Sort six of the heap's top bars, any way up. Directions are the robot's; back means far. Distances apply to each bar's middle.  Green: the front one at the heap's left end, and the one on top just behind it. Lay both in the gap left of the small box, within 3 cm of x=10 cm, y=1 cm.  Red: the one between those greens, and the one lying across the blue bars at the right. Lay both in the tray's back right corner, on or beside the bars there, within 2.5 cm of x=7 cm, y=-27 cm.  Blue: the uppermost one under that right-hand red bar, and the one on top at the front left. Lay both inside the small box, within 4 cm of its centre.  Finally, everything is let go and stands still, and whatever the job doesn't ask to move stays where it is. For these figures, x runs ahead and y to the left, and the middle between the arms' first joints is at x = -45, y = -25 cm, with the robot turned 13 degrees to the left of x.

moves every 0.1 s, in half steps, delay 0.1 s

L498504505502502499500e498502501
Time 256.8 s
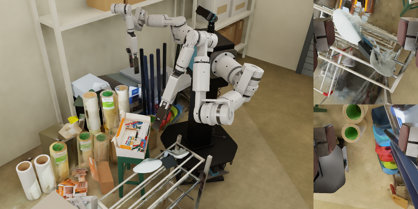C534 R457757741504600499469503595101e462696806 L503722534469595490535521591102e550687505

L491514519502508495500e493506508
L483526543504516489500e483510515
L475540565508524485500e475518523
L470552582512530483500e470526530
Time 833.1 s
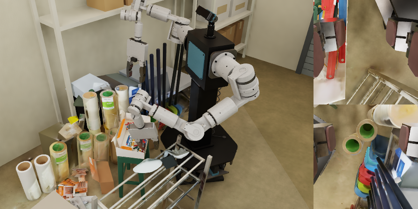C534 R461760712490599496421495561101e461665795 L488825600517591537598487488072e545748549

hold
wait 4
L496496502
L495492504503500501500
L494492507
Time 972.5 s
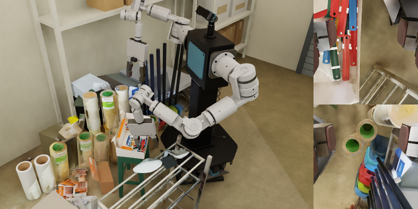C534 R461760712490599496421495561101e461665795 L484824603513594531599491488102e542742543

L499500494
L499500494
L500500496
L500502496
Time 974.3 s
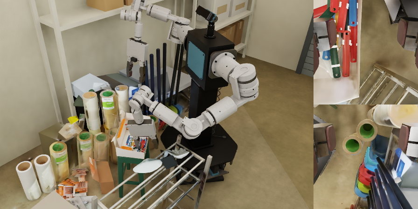C534 R461760712490599496421495561101e461665795 L484824601513594531599490489102e543742543

L501496511
L501498513
L501498511
L501498511500498500500
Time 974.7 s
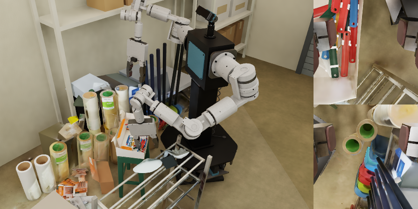C534 R461760712490599496421495561101e461665795 L484824602511595530599490493102e543743543

L501498511
L500500509
L501500506500498500500
L502498508
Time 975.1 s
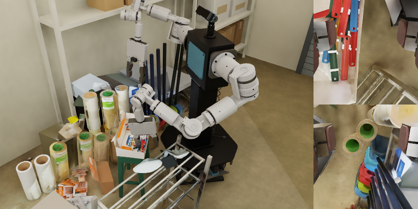C534 R461760712490599496421495561101e461665795 L484824604511595530599490494102e543743544

L502498508
L499500507
L500500504498500501500
L501500506
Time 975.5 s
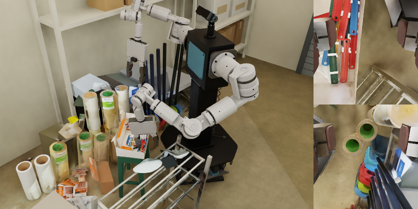C534 R461760712490599496421495561101e461665795 L484823605511595530599490495102e543743545

L499498507
L500500504
L502500504500498500500
L500500504
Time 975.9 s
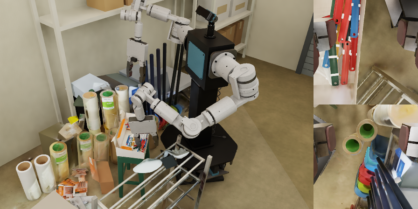C534 R461760712490599496421495561101e461665795 L484823606511595529599490495102e542744545

L500502504
L500504504500498500500
L499504503
L499502503497498499500
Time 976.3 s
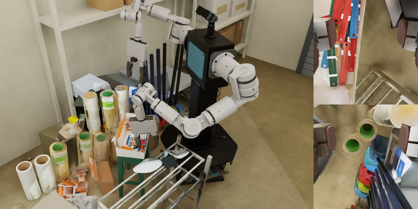C534 R461760712490599496421495561101e461665795 L485824606511595529599490496102e543744546

hold
hold
hold
hold
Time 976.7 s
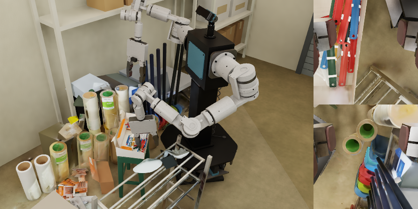C534 R461760712490599496421495561101e461665795 L484824607511595528599490498102e542744547

L502500499503500501500
L501500497
L500500496504500500500
L498500496
L499502494
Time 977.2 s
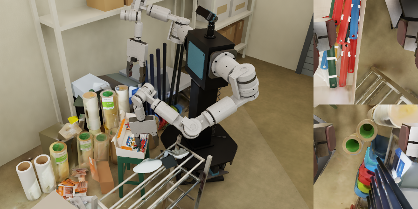C534 R461760712490599496421495561101e461665795 L484824607510595530599490497102e543744546

L500502496
L500500496
L500500496
L500500496
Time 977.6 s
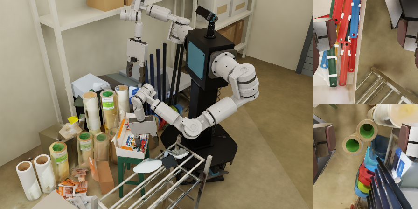C534 R461760712490599496421495561101e461665795 L484824606510595530599490496102e543744545

L498500496
L498500496
L500500496
hold
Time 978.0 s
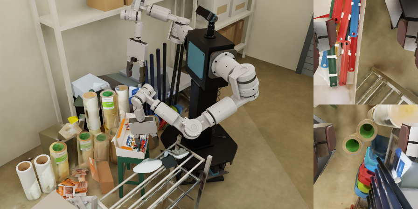C534 R461760712490599496421495561101e461665795 L484824606510595531599490496102e543744545

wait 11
L500496500
L501490497
L500486496
L498482496
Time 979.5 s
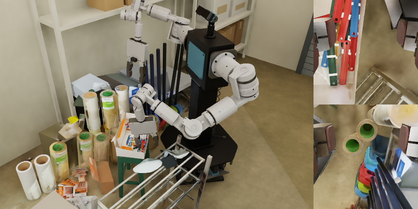C534 R461760712490599496421495561101e461665795 L484823606510594531599490496102e543744544

L498478492
L498476490
L497476488
L498476486
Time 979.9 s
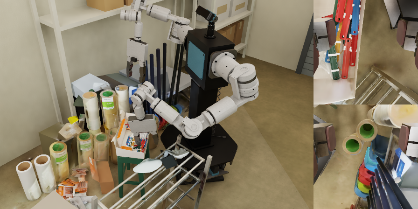C534 R461760712490599496421495561101e461665795 L484818604510594531599491496102e542742544

L503480488489500501500
L507486490478502501500
L511490495472502502500
L515494495468502502500
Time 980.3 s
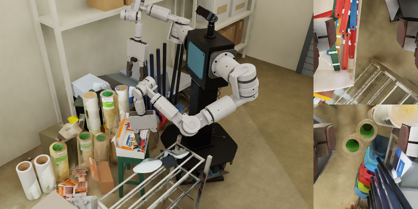C534 R461760712490599496421495561101e461665795 L485815603510597522599491495102e539739547

L519496493467504500500
L521496492467502500500
L520498491468502502500
L520500491470502503500
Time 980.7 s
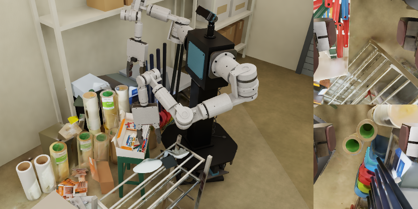C534 R461760712490599496421495561101e461665795 L489814601509600498599491494102e534736557

L514500493480500500500
L509500491480498500500e497504550
L507502488474500501500e498504563
L508502489482500500500
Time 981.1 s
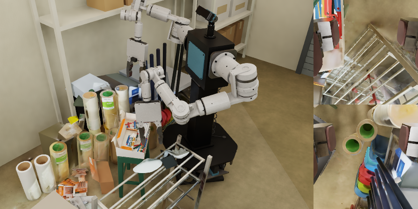C534 R461760712490599496421495561101e461665795 L491814600508598481599490493099e532736566

L500500500500500500500
L500500500500500500500
L501500513
L502500508
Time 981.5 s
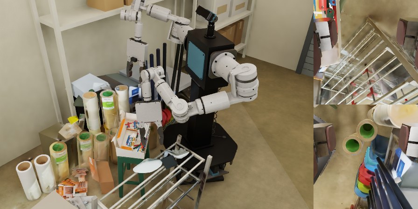C534 R461760712490599496421495561101e461665795 L492814599509597477599490494102e532736569

hold
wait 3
L493498510514500498500
L491498518526500499500
L492498511520498500500
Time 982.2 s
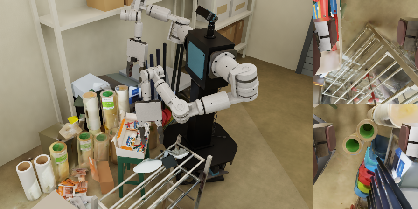C534 R461760712490599496421495561101e461665795 L492814601509598484599489493102e533736568

L491500509521500497500
L489498510525500497500
L489498505522498499500
L492504506519498498500
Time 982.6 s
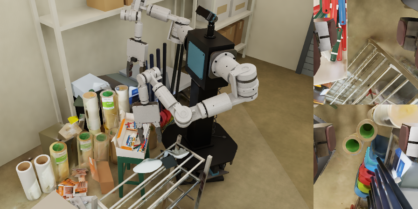C534 R461760712490599496421495561101e461665795 L489813604511599500599489492102e534737560

L492506506517500499500
L493508503515500499500
L494506505513500499500
L495506504513500499500
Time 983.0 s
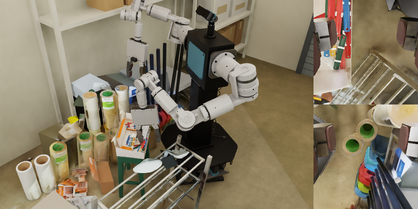C534 R461760712490599496421495561101e461665795 L488814605511599512599490490102e537739554

L495506504511500499500
L496506500506498499500
L498506501506500499500
L498506501
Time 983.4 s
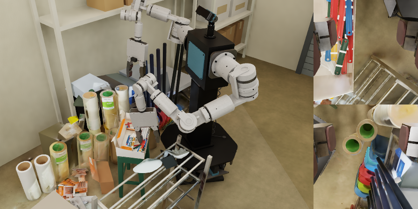C534 R461760712490599496421495561101e461665795 L487816606512597519599490489102e538740552

L498506501504500498500
L496504502506500499500
L498504501
L498504501504500498500
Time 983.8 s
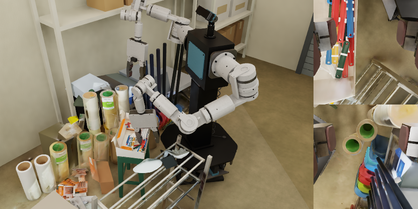C534 R461760712490599496421495561101e461665795 L486817606512597522599490489102e539741551

L498504501
L498506501504500500500
L498504501
L500504500504500500500
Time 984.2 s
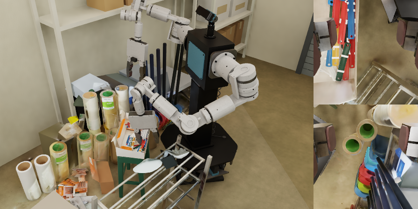C534 R461760712490599496421495561101e461665795 L486818606513596525599490489102e539741550

L499504503504500500500
L498504501504500498500
L498504501504500498500
L498504501
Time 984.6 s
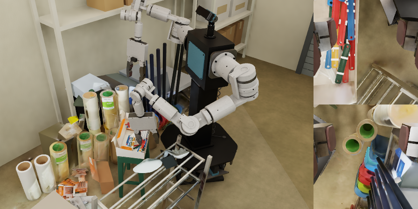C534 R461760712490599496421495561101e461665795 L486819607513595528599490488102e540742549

hold
hold
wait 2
L503502501504498500500
L506506499504496500500
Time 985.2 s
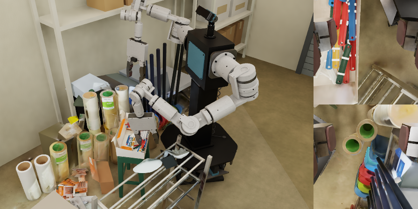C534 R461760712490599496421495561101e461665795 L485819607513595529599490488102e540742549

L507508497504496500500
L505508497
L505508497504498498500
L504506498504496498500
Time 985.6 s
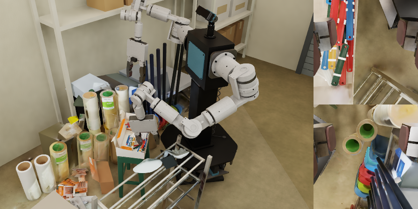C534 R461760712490599496421495561101e461665795 L486820607513594532599490490102e543744547

L504504498
L504504498
L504504498503498501500
L504504498
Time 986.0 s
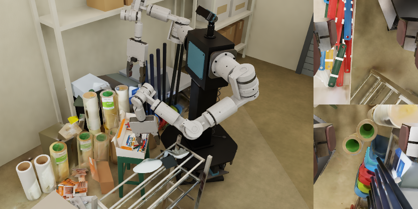C534 R461760712490599496421495561101e461665795 L487821606512593534599490492102e544745546

L504504498502498499500
L504504498502498499500
L504504498502498499500
L504504498502498499500
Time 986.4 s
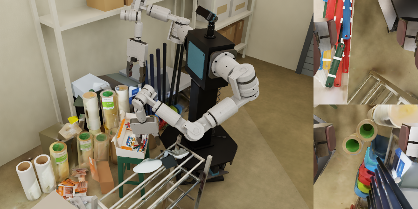C534 R461760712490599496421495561101e461665795 L488822606512593535599490493102e546747544

L503504501503498501500
L504504498503496501500
L504504498
L504504498502498499500
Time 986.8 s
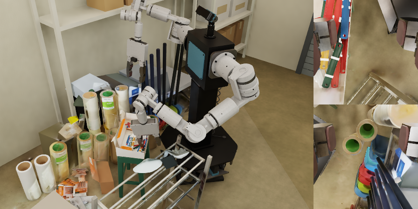C534 R461760712490599496421495561101e461665795 L488823606511592537599490494102e547748543

hold
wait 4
L501502502
L501504502
hold
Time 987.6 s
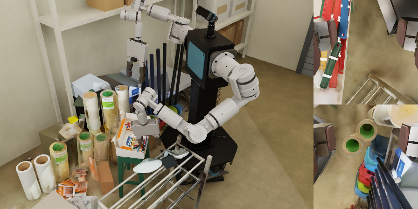C534 R461760712490599496421495561101e461665795 L489823606511592538599490495102e548749543

L501504502
hold
L501504502
hold
L497504499500504500500
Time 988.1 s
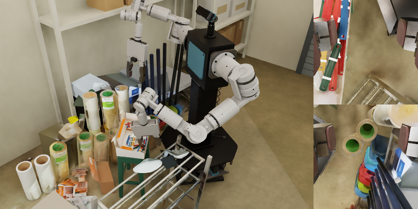C534 R461760712490599496421495561101e461665795 L489824606511592538599490495102e548749543

L495502498
L495500498500504500500
L494500496
L494500496500504500500
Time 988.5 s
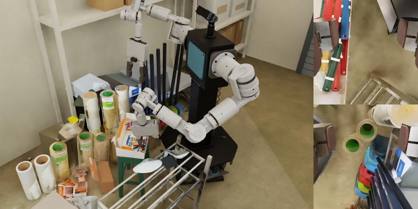C534 R461760712490599496421495561101e461665795 L488824606512592538599490492100e547748543

L496500497499504498500
L496500497499504498500
L495500498
L495500498500504500500
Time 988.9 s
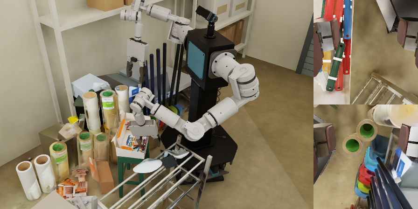C534 R461760712490599496421495561101e461665795 L487824605514592538599489489099e545746544

L496500495
L496500495500504500500
hold
L496500497
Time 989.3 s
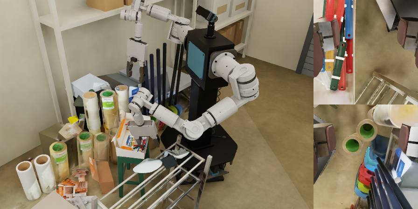C534 R461760712490599496421495561101e461665795 L486824605515592537598490486100e544745544

L496500497500502500500
L496502497500504500500
L495500498500504500500
L495500498
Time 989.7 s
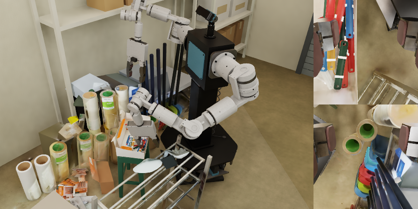C534 R461760712490599496421495561101e461665795 L486824604516591537598490484100e543744545

hold
hold
hold
hold
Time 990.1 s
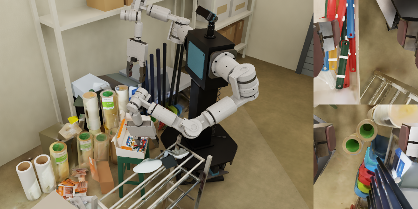C534 R461760712490599496421495561101e461665795 L485824604516591537598490483100e542743545

hold
hold
L502498499
L502496499
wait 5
L498500501
L496500500
L497500499500498500500
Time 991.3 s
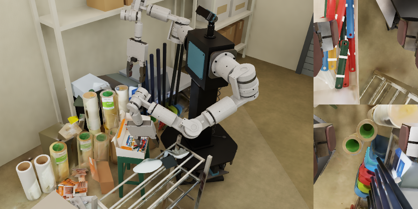C534 R461760712490599496421495561101e461665795 L485824604516592537598489483101e542743545

L497500499
L496502500500498500500
L496500500
L496500500500498500500
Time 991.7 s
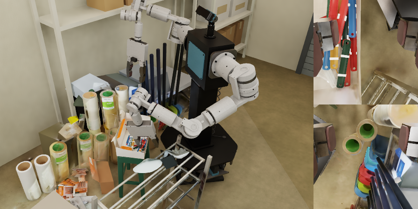C534 R461760712490599496421495561101e461665795 L485824604516592537598490484101e542743545

L496500500500496500500
hold
hold
hold
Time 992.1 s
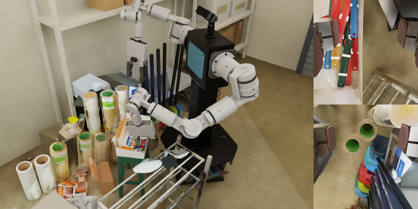C534 R461760712490599496421495561101e461665795 L484824604515592537598490486100e542743545

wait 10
L504496500500498500500
L507492501498496501500
L510494502501496502500
L512496501504498500500
L513498499
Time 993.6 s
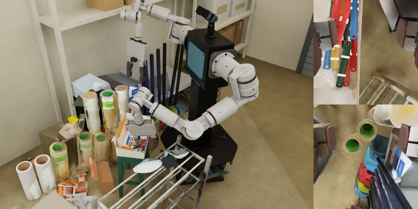C534 R461760712490599496421495561101e461665795 L485822605513592538599491489102e544745544

L509498500504498498500
L510498502
L507498501503498501500
L504500500
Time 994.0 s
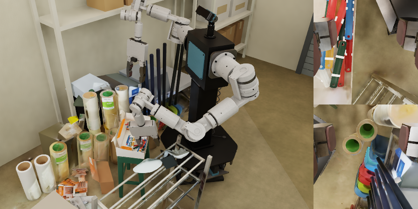C534 R461760712490599496421495561101e461665795 L487822605513591540599490490102e546746542

L506502499
L507502501
L506500499502498499500
L506500499
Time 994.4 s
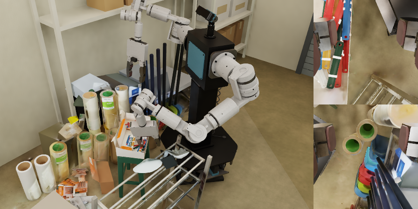C534 R461760712490599496421495561101e461665795 L488822605512590541599491491102e547747542

L504500500
L505500502
L504502500
L504502500
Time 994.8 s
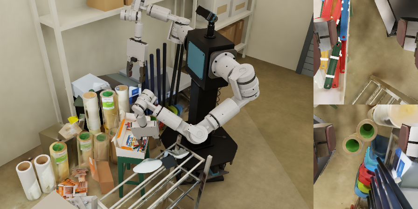C534 R461760712490599496421495561101e461665795 L489822605512590542599490491102e548748541

L504500500502498499500
L505500502
L504502500
L502504499
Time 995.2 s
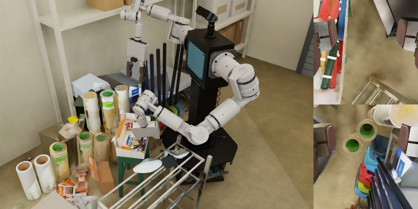C534 R461760712490599496421495561101e461665795 L490823605512590542599490492102e549749541

L499504498
L499504498
hold
hold
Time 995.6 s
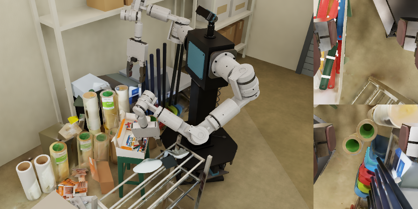C534 R461760712490599496421495561101e461665795 L490823605513590542599490492102e550749541

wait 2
L502502499
L504504498
L502504499
L502504499
L502504499
